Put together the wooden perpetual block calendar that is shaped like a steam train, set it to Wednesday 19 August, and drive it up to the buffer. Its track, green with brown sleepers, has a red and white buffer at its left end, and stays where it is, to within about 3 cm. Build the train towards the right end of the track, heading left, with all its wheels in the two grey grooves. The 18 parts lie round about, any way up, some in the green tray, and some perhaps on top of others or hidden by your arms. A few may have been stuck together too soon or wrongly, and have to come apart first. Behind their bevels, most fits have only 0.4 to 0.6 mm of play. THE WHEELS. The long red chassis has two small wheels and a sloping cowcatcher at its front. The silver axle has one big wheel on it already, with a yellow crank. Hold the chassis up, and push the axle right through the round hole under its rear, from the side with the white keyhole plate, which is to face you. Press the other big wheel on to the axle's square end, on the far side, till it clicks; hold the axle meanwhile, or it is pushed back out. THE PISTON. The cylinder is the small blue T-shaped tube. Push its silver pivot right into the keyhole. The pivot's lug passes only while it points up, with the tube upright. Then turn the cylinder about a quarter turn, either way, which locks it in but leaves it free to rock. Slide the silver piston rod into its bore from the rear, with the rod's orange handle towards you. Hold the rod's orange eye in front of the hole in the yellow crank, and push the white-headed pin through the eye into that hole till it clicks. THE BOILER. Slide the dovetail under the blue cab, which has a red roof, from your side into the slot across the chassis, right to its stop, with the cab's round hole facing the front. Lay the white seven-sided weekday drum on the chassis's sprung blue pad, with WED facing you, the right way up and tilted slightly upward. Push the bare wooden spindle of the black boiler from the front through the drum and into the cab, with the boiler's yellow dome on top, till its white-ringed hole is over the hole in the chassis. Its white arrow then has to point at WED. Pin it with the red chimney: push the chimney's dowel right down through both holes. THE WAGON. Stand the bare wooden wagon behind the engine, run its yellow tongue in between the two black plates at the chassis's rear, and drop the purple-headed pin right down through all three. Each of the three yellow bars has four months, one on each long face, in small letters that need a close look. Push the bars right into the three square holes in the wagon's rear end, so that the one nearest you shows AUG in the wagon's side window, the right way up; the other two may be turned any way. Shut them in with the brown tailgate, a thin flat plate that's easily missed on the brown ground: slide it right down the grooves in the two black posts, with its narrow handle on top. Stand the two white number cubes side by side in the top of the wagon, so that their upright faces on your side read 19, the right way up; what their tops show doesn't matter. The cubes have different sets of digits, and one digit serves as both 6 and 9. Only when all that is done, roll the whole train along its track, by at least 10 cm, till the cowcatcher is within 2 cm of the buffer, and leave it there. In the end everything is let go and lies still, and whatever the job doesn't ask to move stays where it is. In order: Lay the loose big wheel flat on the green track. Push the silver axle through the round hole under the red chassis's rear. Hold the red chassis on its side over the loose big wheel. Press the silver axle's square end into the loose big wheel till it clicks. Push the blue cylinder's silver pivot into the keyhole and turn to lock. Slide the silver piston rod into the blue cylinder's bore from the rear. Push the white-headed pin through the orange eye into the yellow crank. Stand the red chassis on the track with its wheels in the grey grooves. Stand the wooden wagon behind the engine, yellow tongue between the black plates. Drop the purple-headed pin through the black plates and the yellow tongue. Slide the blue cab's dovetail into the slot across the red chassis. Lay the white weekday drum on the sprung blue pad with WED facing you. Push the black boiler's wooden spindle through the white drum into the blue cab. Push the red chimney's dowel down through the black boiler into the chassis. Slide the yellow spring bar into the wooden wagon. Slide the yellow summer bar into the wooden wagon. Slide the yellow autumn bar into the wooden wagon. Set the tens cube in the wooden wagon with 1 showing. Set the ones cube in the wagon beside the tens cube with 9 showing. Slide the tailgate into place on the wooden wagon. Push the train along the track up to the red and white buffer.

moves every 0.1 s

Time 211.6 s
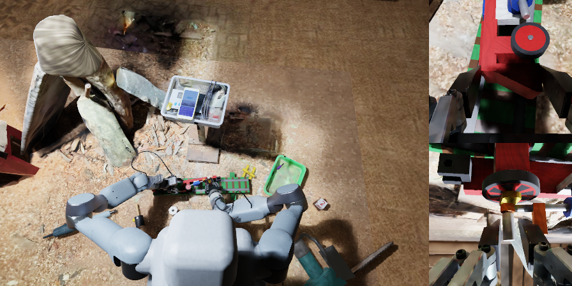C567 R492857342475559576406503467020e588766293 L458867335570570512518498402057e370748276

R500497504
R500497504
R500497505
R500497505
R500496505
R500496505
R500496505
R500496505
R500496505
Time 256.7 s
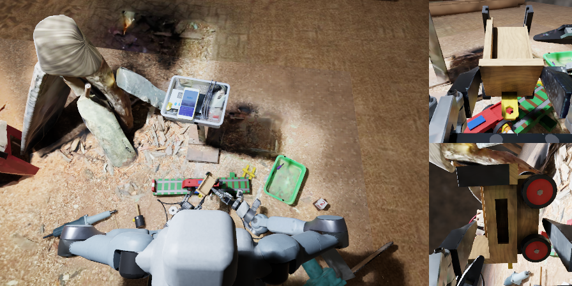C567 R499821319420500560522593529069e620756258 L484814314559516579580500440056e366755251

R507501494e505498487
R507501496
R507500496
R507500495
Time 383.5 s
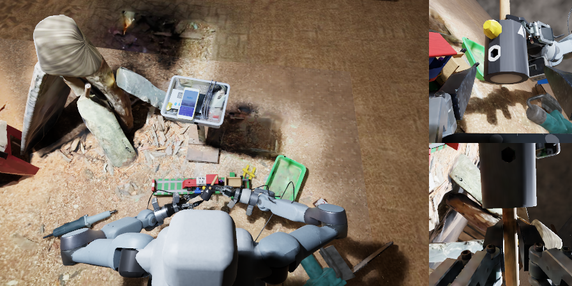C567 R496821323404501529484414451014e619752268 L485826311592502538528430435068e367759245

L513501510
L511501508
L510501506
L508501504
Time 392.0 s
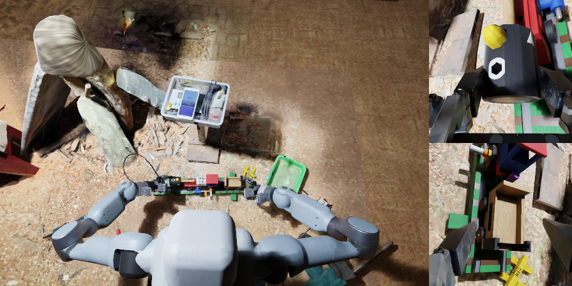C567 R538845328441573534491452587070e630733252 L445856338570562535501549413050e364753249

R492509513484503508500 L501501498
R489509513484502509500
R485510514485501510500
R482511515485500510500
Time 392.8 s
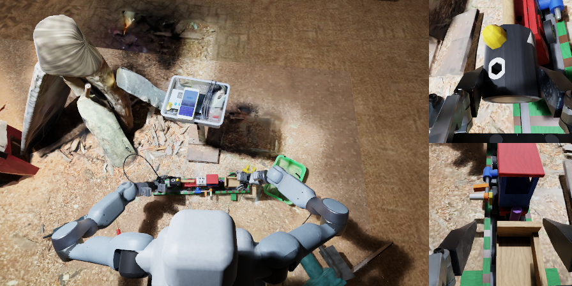C567 R520852335420560504499491600070e617752271 L445856338570562535501549413050e364753249

R480507508494500507500
R486507505495500505500
R488504505497500504500
R490503504498500503500
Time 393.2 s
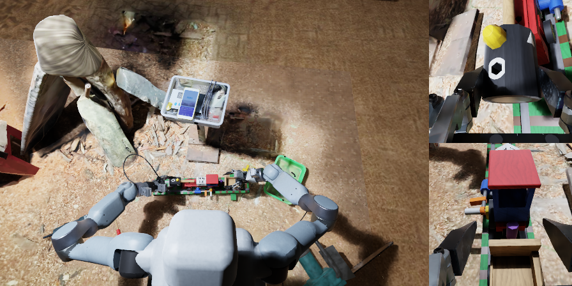C567 R514854337416554501499497600070e611757275 L445856338570562535501549413050e364753249

R490502502498499502500
R491501502498499502500
R491501503498500502500
R492501503498500502500
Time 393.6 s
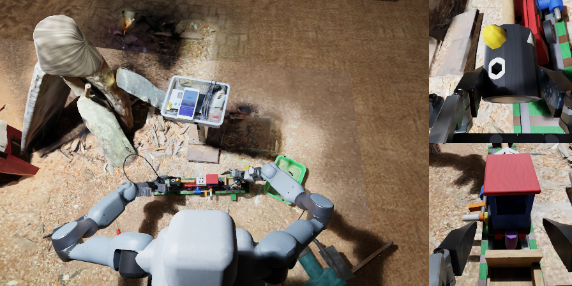C567 R511855338415552499498500600070e609760277 L445856338570562535501549413050e364753249

R492501502499500503500
R493500502
R496501500
R498500500
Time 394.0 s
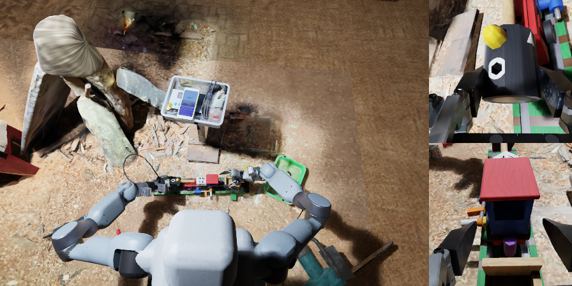C567 R509855339413550498498500600070e607761278 L446856338570562535501549413050e364753249

hold
hold
R498499500
R498499500
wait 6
R490505500
R482509501499501499500
R481510500
R492506499
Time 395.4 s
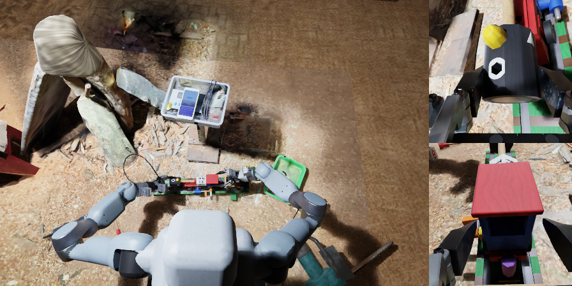C567 R502857339413550499499501600070e604763280 L446856338570562535501549413050e364753249

R495507499
R494508500
R491507498
R493507499
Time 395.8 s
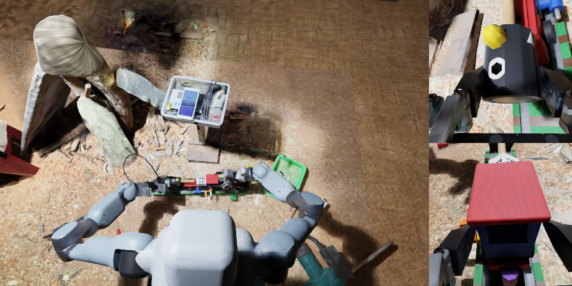C567 R499859339414550499499501600070e602765281 L446856338570562535501549413050e364753249

R495506499
R496506499
R496506499
R496506499
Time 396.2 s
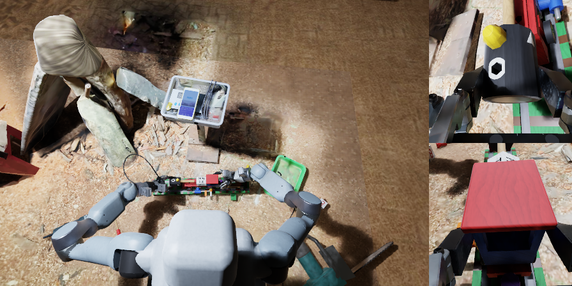C567 R497861339414550499499501600070e600766281 L446856338570562535501549413050e364753249

R498504499
R500503499
R501502500500500500460
R501502500500500500460
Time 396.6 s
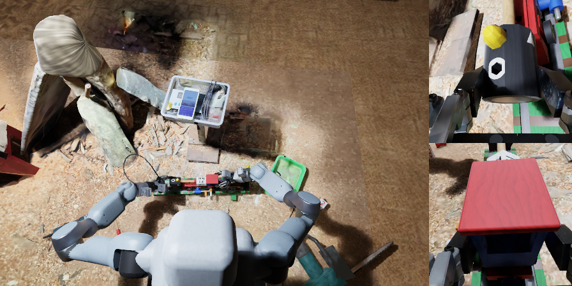C567 R496861339414550499499501600054e599767281 L446856338570562535501549413050e364753249

R501501500500500500460
R501501501501500500460
R501501501501500500460
R501501501500501499460
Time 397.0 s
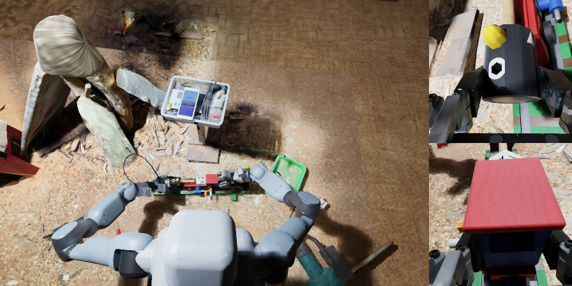C567 R496861339413550498499501600048e599767281 L446856338570562535501549413050e364753249

R502501501
R502501501
R502501501
R502501501
R502501501
R503501502
R503501502
R502501501
R502501501
R502501501
R502501501
R502501502
R502501502
R502501501
R502501501
R502501501
R502501501
R502501501
R502501501
R502501501
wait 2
L502502500
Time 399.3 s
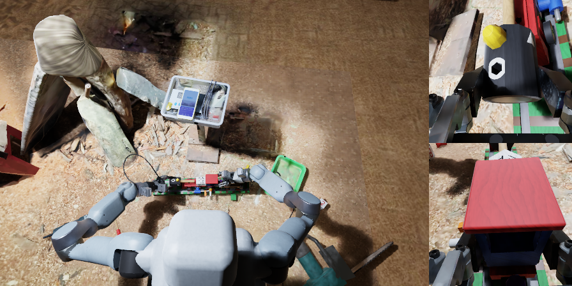C567 R496861338414550499499501600048e600766281 L446856338570562535501549413050e364753249

L504504501
L505505501500500499490
L501503502
L499501502
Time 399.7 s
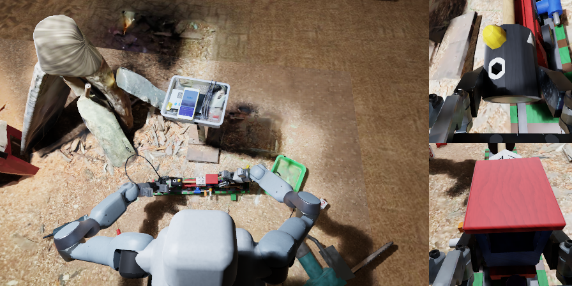C567 R496861338414550499499501600048e600766281 L448858338571561535501548412050e365755249

L498500502
L498500502
L499500502
L499499502
L499499502
L499499502
L498500501
L498500501
hold
hold
hold
hold
L499499501
L498499501
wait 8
L501500500
L501499500
L502499501
L502499501
L503499500
L503499500
L503500500
L503500500
L504500500
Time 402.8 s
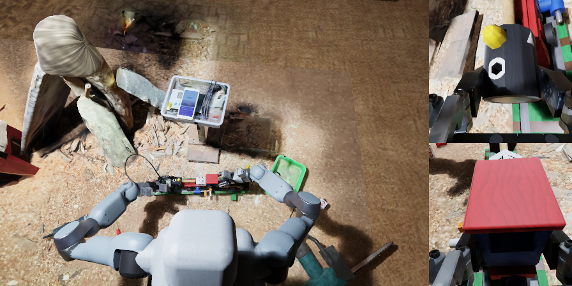C567 R496861338414550499499501600048e600766281 L447857338570562535501548413050e365755249

L503500500
L504499499
L504499499
L504500499
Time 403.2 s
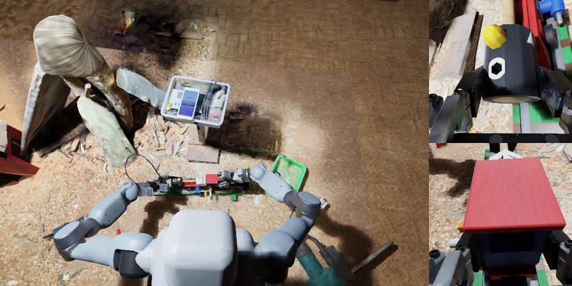C567 R496861338414550499499501600048e600766281 L448857338570562535502548413050e365755249

L504500500
L505500500
L505500499
L505500499
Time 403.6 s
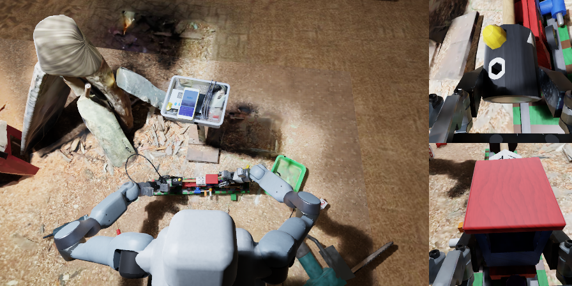C567 R496861338414550499499501600048e600766281 L448857339570562535502548413050e366755249

L505500499
L506500499
L506500499
L505500499
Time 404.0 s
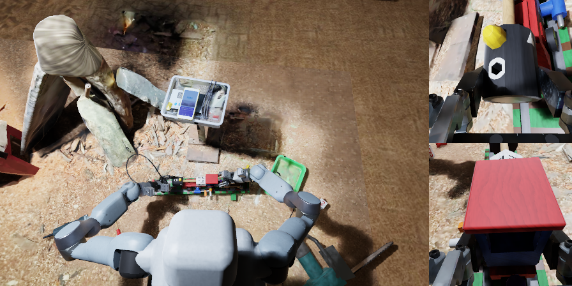C567 R496861338414550499499501600048e600766281 L449857339570562536502548413050e366755249

L505500499
L505500499
L506500499
L505500499
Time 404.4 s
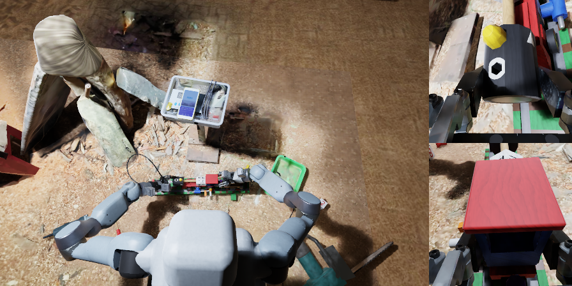C567 R496861338414550499499501600048e600766281 L450857339570562536502548413050e366756249

L504500499
L503500499
L503500499
L502500499
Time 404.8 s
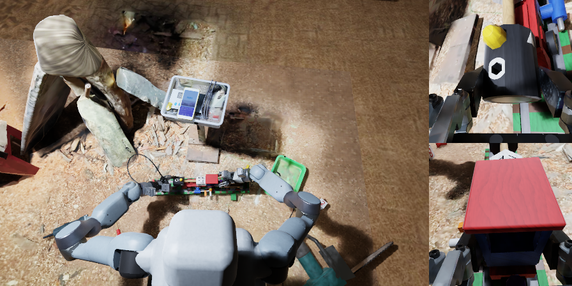C567 R496861338414550499499501600048e600766281 L451857339570562535502548413050e366756249

hold
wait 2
L504500500
L507500500
L507499500
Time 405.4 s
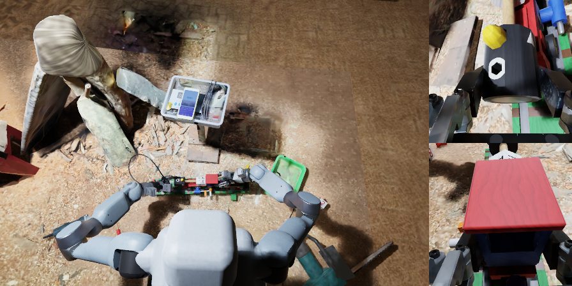C567 R496861338414550499499501600048e600766281 L452857338571562535501548413050e366756250

L506499500
L506500500
L507500500
L507499501
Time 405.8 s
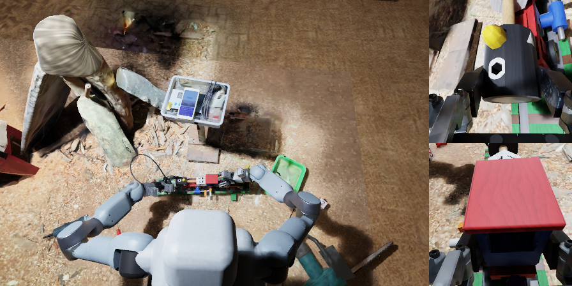C567 R496861338414550499499501600048e600766281 L455857338570562535501548413050e367757250

L507499501
L506499500
L507500500
L507500500
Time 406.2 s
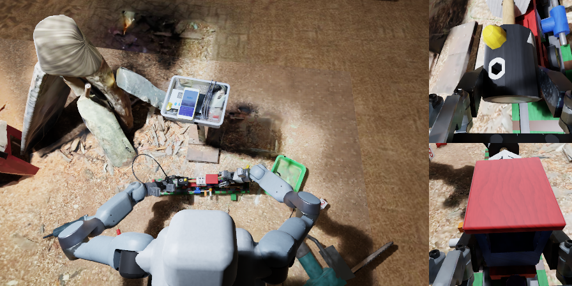C567 R496861338414551499499501600048e600766281 L457857338570562535501548413050e367758250

L507499500
L506499500
L507499500
L507500500
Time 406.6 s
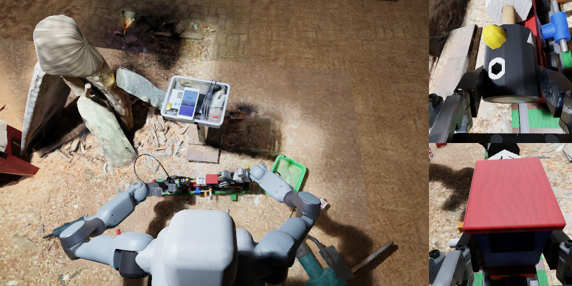C567 R496861338414551499499501600048e600766281 L460857338570562535501548413050e368759250

L507500501
L507499501
L505499500
L503499500
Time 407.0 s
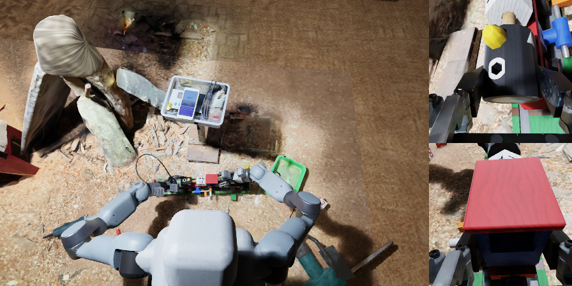C567 R496861338414551499499501600048e600766281 L462857338570562535502548413050e369760250

L502500500
L503500500
L503500500
L502499500
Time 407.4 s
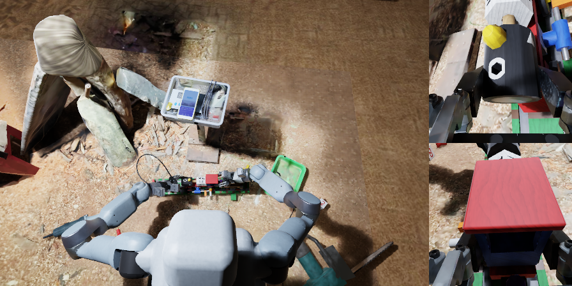C567 R496861338414551499499501600048e600766281 L463857338570562535502548413050e369760250

L502499500
L502499500
L503500500
L503500500
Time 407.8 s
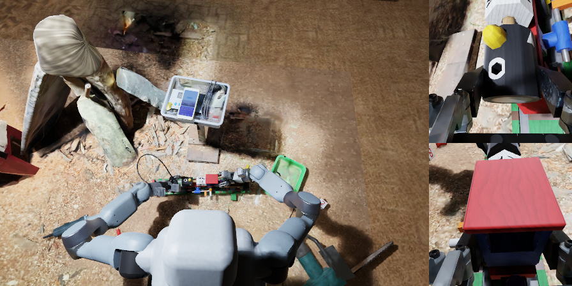C567 R496861338414551499499501600048e600766281 L463857338570562535502548413050e369761251

L503499500
L504499500
L506499501
L507499500
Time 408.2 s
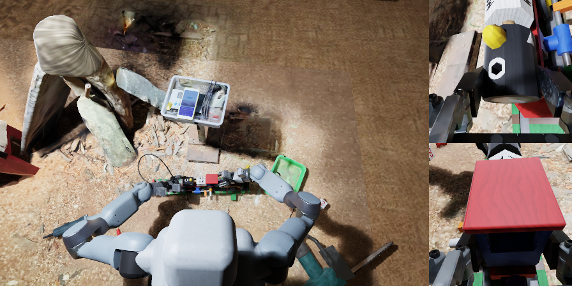C567 R496861338414551499499501600048e600766281 L465857339570562535502548413050e370761251

L507499500
L506500500
L506499500
L504499500
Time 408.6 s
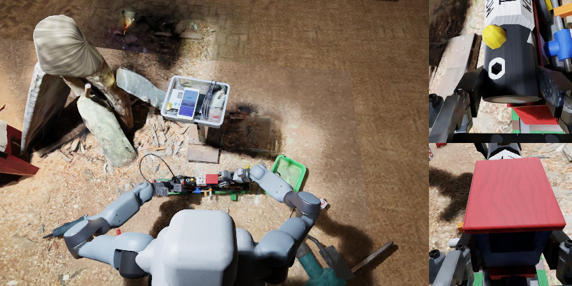C567 R496861338414551499499501600048e600766281 L467857339570562535502548413050e370762251

L504499500
L504499500
L504499500
L503499500
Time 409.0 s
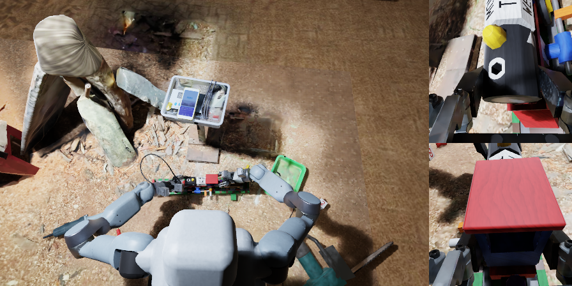C567 R496861338414551499499501600048e600766281 L468857339570562535502548413050e371763251

L502499500
hold
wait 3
R501499500 L501500500
R501498499 L500500499
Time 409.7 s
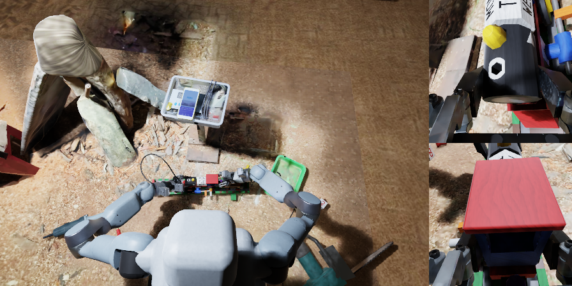C567 R497861338414551499499501600048e600766281 L468857339570562535501548413050e371763251

R500498499500500500516 L499500499500499500516
R499498500500499501516 L498500500500499500516
R498498500500499501514 L498500500500500500514
R496497499500499501505 L496502500499500500505
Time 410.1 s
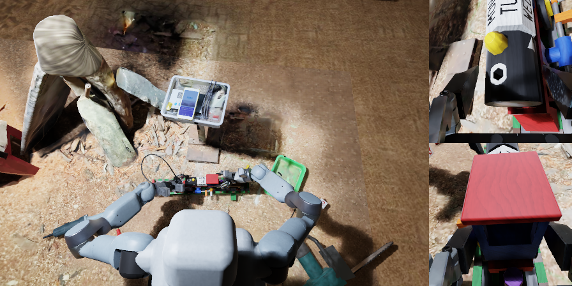C567 R498862339414551499500501600062e600766281 L469856338571561535502549413064e371763251

R494496498 L495503500
R494496498 L494503501
R495496498 L495503501
R495497498 L495503501
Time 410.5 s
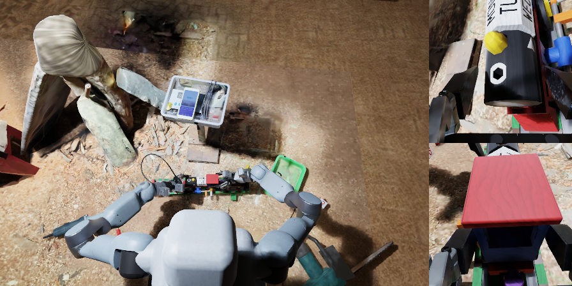C567 R498862339414551499500501600063e600766281 L469856338571561535502548412065e371763251

R496497499 L495503501
R496497499 L495503500
R497498499 L496503500
R497498499 L497502500
R497498499 L496502500
R497497498 L497502500
R497497498 L497502500
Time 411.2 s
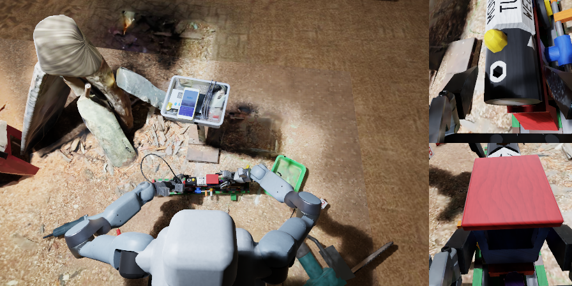C567 R497861339414551499499501600063e600766281 L469857338571561535502548412065e370762251

R497498499 L496502500
R498498499 L497502500
R498498499 L497502500
R498498499 L496502500
R498498500 L496502500
R498499500 L497502500
R499499500 L497502500
L496502500
L496502500
L497502500
L497502500
L496502500
L496502500
L497502500
L497502500
L496502500
L496502500
R509494500 L487493495
R519488500 L477485490
R526486502 L474484488500498501500
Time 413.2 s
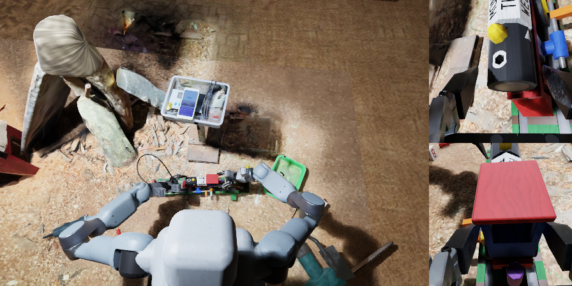C567 R500859338414550498499501600063e602764280 L465854337571561535502548412065e368759250

R525486502 L478488487499497501500
R514491501 L482496487496495501500
R505497501 L483502489495492501500
L481506487494490500475
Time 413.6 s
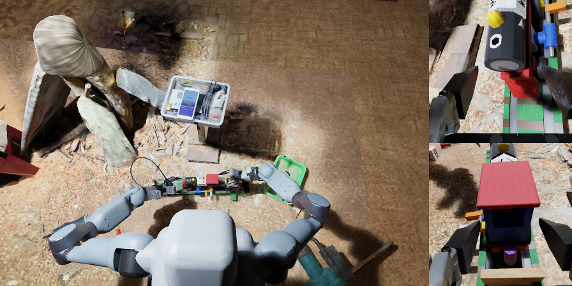C567 R507855339414551499499501600063e606761278 L457851333567563539510544411061e363750246

L477508484493488500475
L471509481491486501482
L470509478490484501495
L469510478489483501500
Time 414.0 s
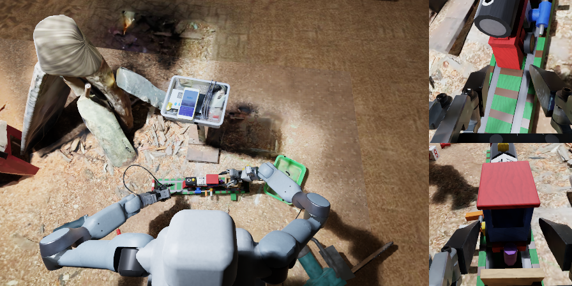C567 R507855339414551499499501600063e606761279 L445854327558569544530532410040e359743242

L469510477489484501500
L468509478490484502500
L468509478490484502500
L470509477489484501500
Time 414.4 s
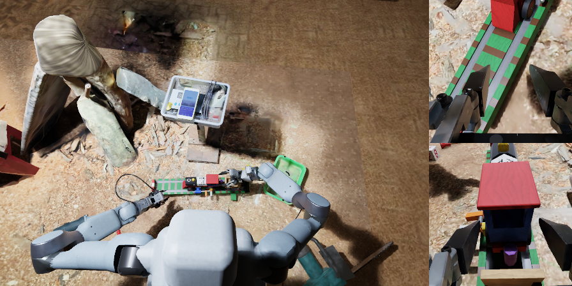C567 R507855339414551499499501600063e606761279 L433858320546576546551519416040e357735240

L469510477489484501500
L468509478490484501500
L468509478490483501500
L468509478489483501500
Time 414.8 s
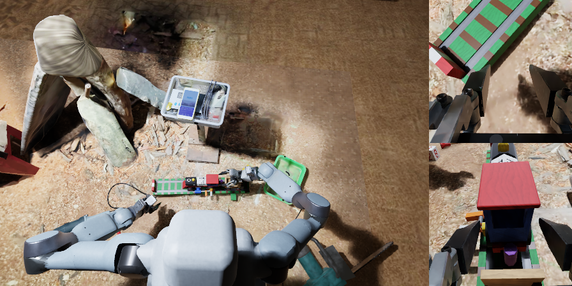C567 R507855339414551499499501600063e606761279 L420861312535583544571508430040e355728240

L469509477489484501500
L467509479490484502500
L467509478490484502500
L468509478489484501500
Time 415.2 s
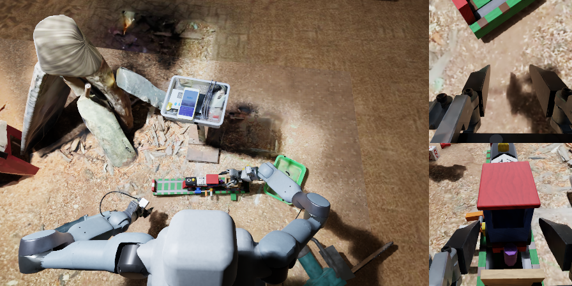C567 R507855339414551499499501600063e606761279 L409864306525588540584500446040e355723241

L468509478489484501500
L465509479490484502500
L464509478490484502500
L465509477489484502500
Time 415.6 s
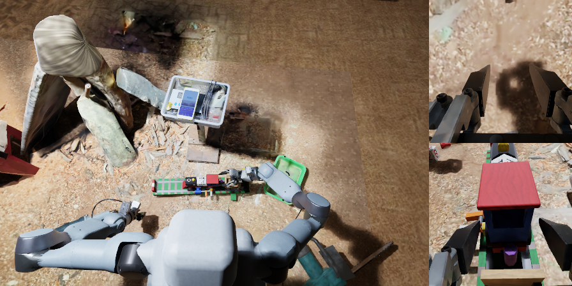C567 R507855339414551499499501600063e606761279 L396868297516594530596493471040e354719242

L465510477489484502500
L465509478489484502500
L463509478489484502500
L463508479490484502500
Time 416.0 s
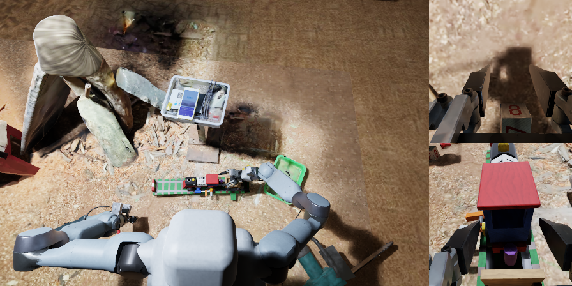C567 R507855339414551499499501600063e606761279 L383872288509598517600491496040e354718243

L464508479490483502500
L464508479489483502500
L464508480489484502500
L476505491494491502500
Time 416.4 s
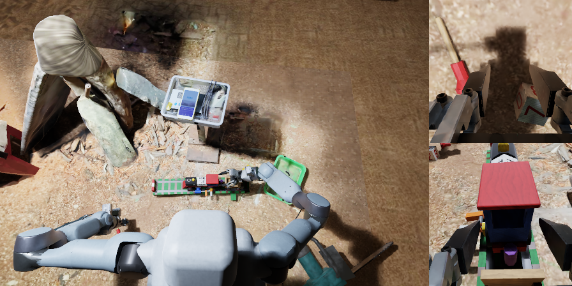C567 R507855339414551499499501600063e606761279 L371875280505600504598494520040e354718243

L478504492496492502500
L480504489494490501500
L477505488494490501500
L483503495497494501500
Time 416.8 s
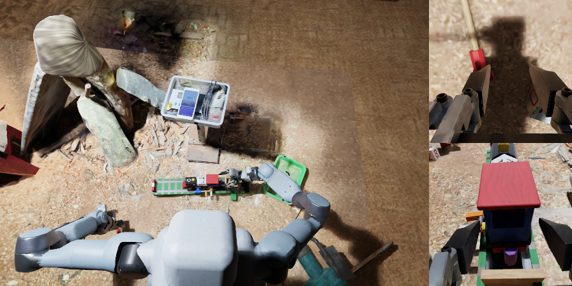C567 R507855339414551499499501600063e606761279 L364877276504600498595496532040e354719242

L486502495497495501500
L488502495497495501500
L487502495497495501500
L488501495497496501500
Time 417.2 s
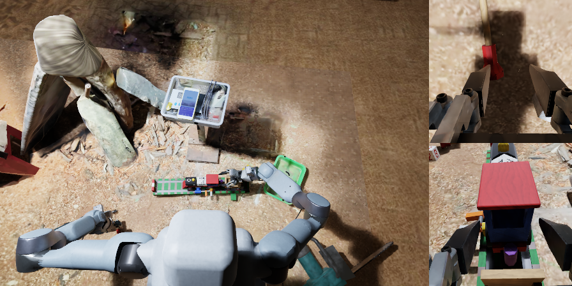C567 R507855339414551499499501600063e606761279 L361878274505600494592498538040e354721242

L489501496498497501500
L490501497498497501500e500504495
L491501496498496501500e501505494
L491501495498496501500
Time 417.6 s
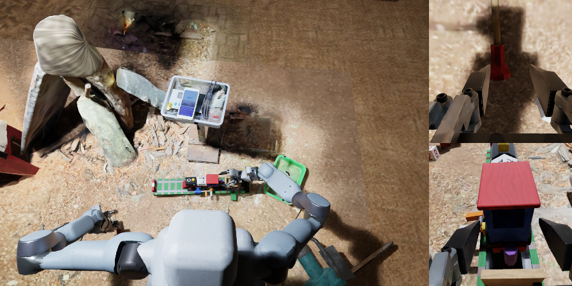C567 R507855339414551499499501600063e606761279 L358879273505600492590499543040e354722240

L493501496
L495500498
L496500498
L496500499
L496500499
L497500499
L497499499
L497499499
L497499499
L497499499
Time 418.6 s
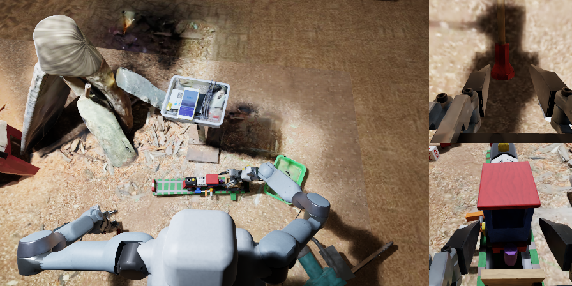C567 R507855339414551499499501600063e606761279 L357879272504600491590500544040e354722240

L497499499
hold
hold
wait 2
L498511497501499501487
